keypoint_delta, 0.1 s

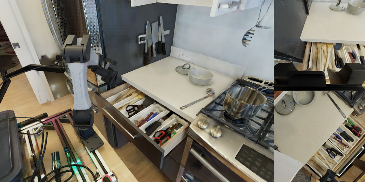R -173 562 898, 54 69 48, 69 -3 -73, 59. Camera 601, 0 57 82, 100 1 0

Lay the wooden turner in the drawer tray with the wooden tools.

R501492504506494500499496505
